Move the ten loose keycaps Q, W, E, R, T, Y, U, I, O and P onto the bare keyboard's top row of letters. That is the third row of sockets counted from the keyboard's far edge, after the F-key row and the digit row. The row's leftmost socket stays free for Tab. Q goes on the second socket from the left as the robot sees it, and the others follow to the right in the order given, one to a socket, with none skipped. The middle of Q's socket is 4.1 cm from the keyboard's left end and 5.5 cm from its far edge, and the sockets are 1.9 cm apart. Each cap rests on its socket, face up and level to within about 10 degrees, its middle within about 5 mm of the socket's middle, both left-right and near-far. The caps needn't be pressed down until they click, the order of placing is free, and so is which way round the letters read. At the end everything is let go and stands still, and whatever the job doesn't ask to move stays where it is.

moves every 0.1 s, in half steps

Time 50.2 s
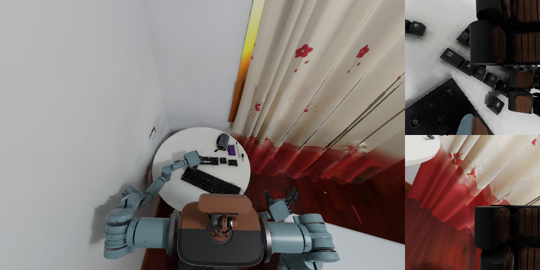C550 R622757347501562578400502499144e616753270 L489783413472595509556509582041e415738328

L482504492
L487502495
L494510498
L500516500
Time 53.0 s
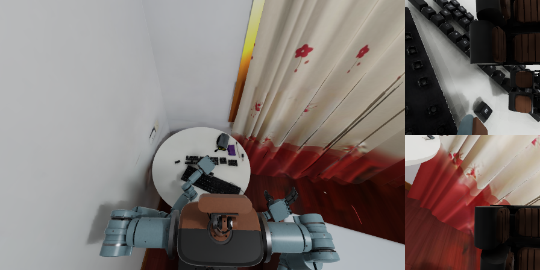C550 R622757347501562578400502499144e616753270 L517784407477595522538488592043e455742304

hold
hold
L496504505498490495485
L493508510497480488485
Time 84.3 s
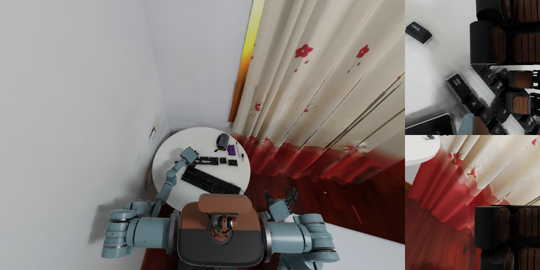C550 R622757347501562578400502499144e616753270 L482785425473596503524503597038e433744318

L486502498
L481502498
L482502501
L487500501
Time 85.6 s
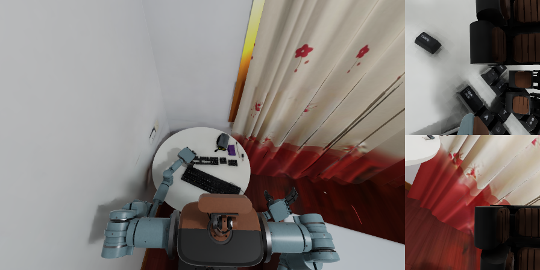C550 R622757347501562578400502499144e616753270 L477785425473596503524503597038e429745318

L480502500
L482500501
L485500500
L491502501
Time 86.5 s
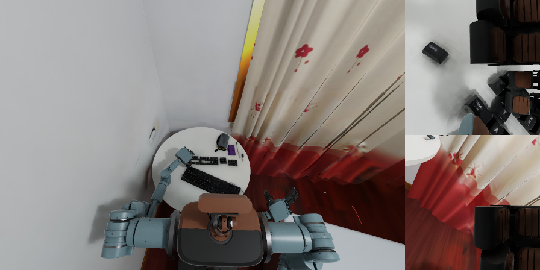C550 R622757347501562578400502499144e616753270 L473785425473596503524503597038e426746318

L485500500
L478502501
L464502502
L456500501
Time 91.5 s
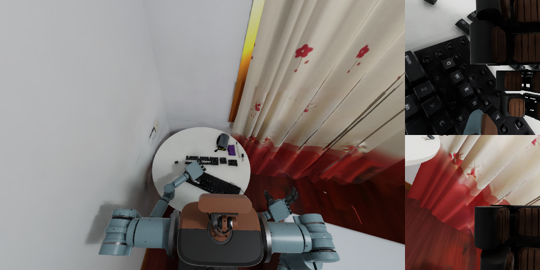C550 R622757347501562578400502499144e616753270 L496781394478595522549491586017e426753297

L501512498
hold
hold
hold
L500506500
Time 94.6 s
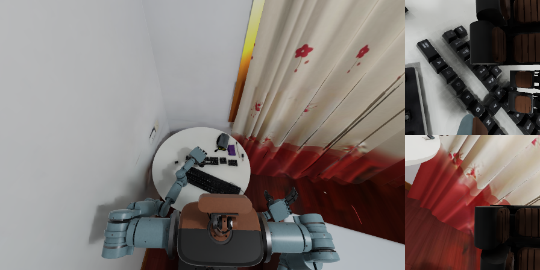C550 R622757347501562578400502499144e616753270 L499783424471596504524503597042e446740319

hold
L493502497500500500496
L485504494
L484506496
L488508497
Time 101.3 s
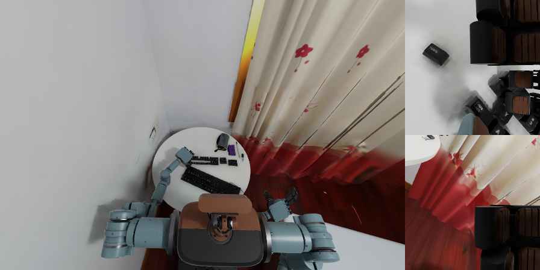C550 R622757347501562578400502499144e616753270 L473786425472596504524503597038e427746318

L492500499
L485500500
L478500501
L467500501
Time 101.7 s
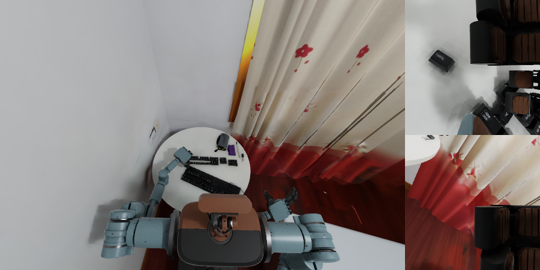C550 R622757347501562578400502499144e616753270 L469785425472596504524503597038e424746318

L458502502
L454502502
L452500501
L464500504
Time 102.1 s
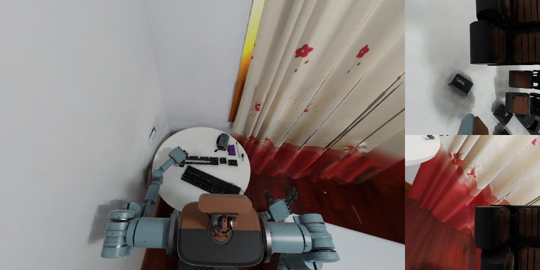C550 R622757347501562578400502499144e616753270 L460786425472596504524503597038e418746317

L472502505
L488490502
L502478501
L512474503509492499506
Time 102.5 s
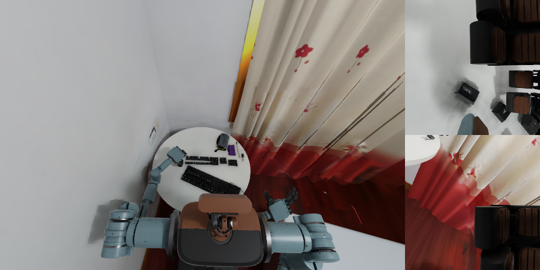C550 R622757347501562578400502499144e616753270 L458783426472596504523502597040e418747317

L519472506518484499506
L525486502519482497500
L529500499519482495500
L523512497509490493500
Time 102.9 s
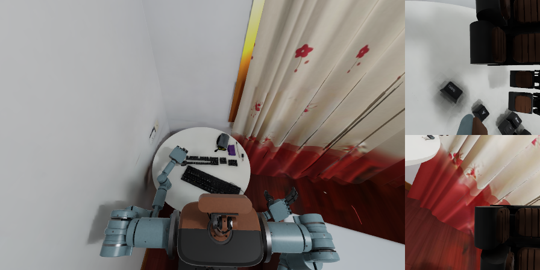C550 R622757347501562578400502499144e616753270 L462781427470594515511488599043e432749310

L513522495499498493500
L502510501
hold
hold
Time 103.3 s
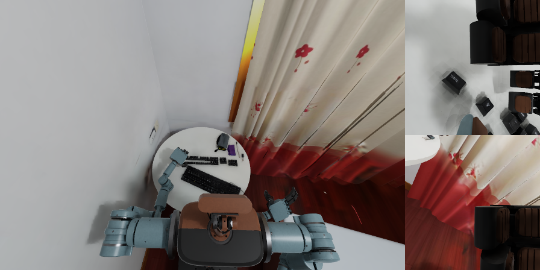C550 R622757347501562578400502499144e616753270 L462783427472595515511488599043e435749309

hold
L493504506500496500485
L487508514500494500485
L493508512
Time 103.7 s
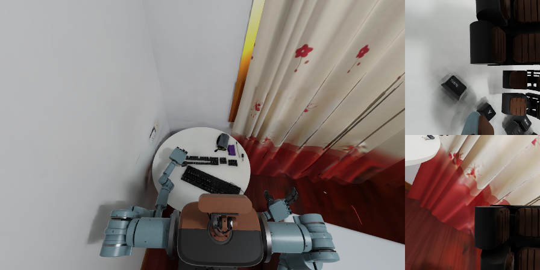C550 R622757347501562578400502499144e616753270 L461785428471595514508488599027e437748310

L496510509500498500500
L498518506
L502522501
L501516498
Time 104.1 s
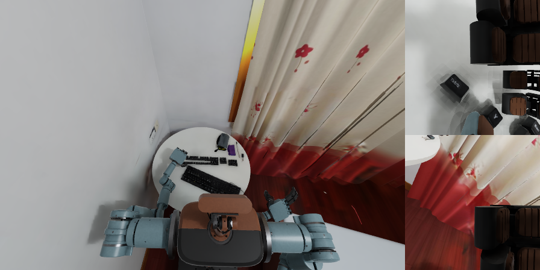C550 R622757347501562578400502499144e616753270 L460788429471595514507488599027e439747312

L500510500
L501506503500498500487
L500502504498498499487
hold
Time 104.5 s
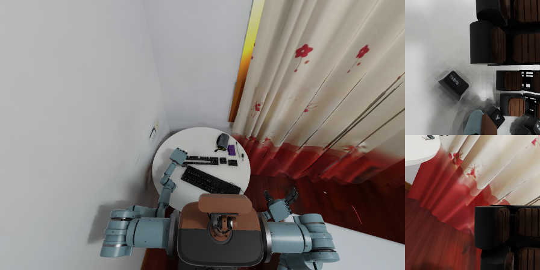C550 R622757347501562578400502499144e616753270 L461789430471595513506488599017e440746313

hold
hold
hold
L500480500
L500460500
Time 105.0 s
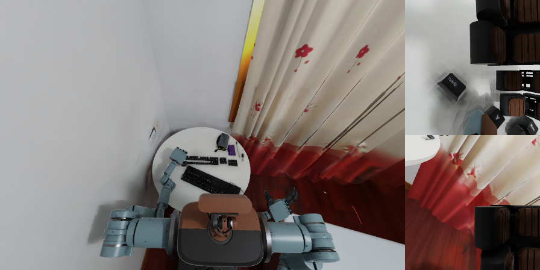C550 R622757347501562578400502499144e616753270 L461786430472595513506489599017e439747312

L509456489502504501500
L520458478502508501500
L541478459501514503500
L557496442500520504500
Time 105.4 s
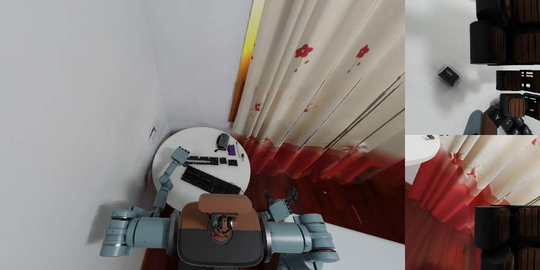C550 R622757347501562578400502499144e616753270 L468779423473595515514488598017e432750307

L573502427499526502500
L584502416497528501500
L590502412497528501500
L590502412499530502500
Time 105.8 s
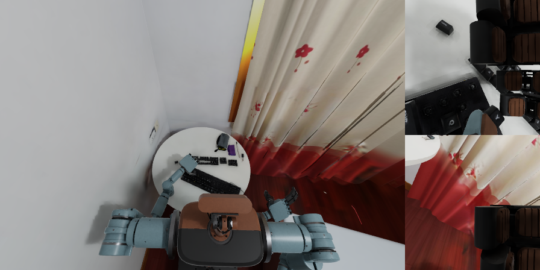C550 R622757347501562578400502499144e616753270 L487779405476595519535490593017e428752300

L579502423499526502500
L567502435499522502500e509502480
L547502455497514501500e513502486
L530502471498508499500
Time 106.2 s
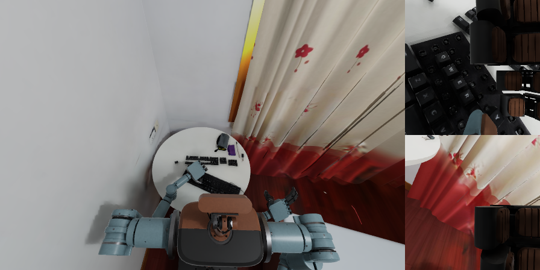C550 R622757347501562578400502499144e616753270 L499780393478595521548492587017e428753296

L512510488
L504520495
L501512498
hold
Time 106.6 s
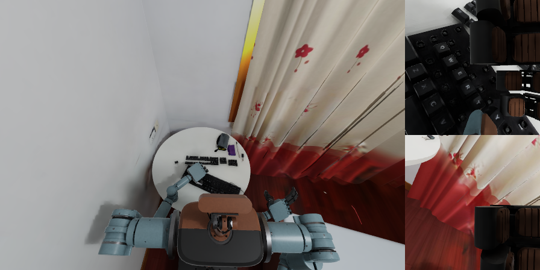C550 R622757347501562578400502499144e616753270 L500782391479595521549491587017e430753295

hold
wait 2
L500508500
L502512501
L503514499
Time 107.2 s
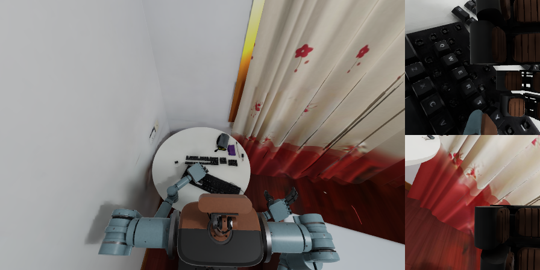C550 R622757347501562578400502499144e616753270 L500784392478595522549491587017e431753294

L501514498
L501508498
L500504500
L500502500500500500516
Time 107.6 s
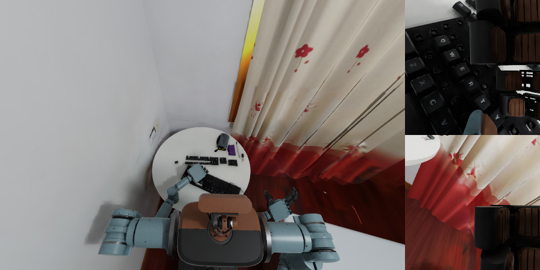C550 R622757347501562578400502499144e616753270 L500785392479595522549491587020e432753294

L500502500500500500516
L500502500500500500507
hold
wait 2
L499490502
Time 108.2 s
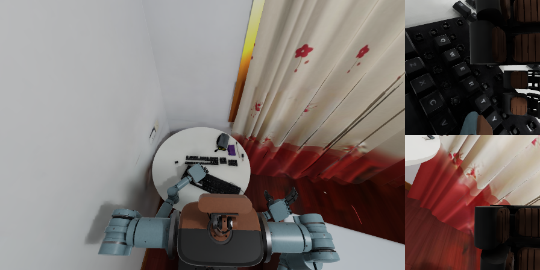C550 R622757347501562578400502499144e616753270 L501785391479595521549491587029e432753293

L498480504
L507446479510492498520
L517412455518484494520
L524452445518482493528
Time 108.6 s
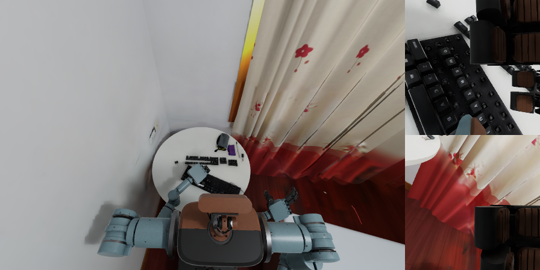C550 R622757347501562578400502499144e616753270 L502773387478593529542482589053e433753285

L522494448518484494521
L516506461506488492508
L510504482497494492500
hold
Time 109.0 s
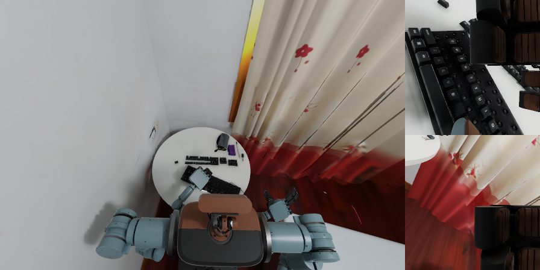C550 R622757347501562578400502499144e616753270 L505773380479592532535476590067e446749271

hold
hold
hold
hold
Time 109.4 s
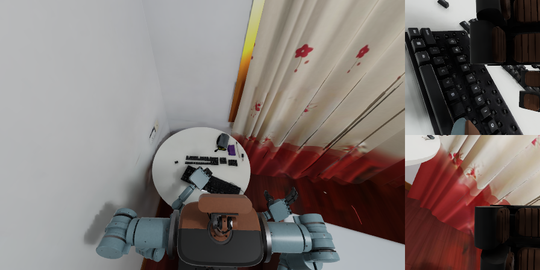C550 R622757347501562578400502499144e616753270 L505773380480592532535476590067e446749271

hold
hold
hold
hold
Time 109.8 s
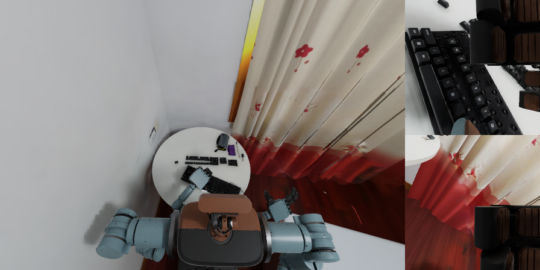C550 R622757347501562578400502499144e616753270 L505773381480592532535476590067e446749271

hold
hold
hold
hold
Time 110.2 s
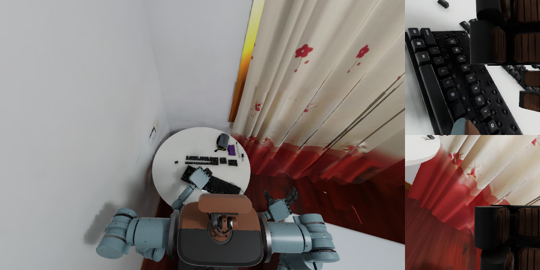C550 R622757347501562578400502499144e616753270 L505773381480592532535476590067e446749271

done
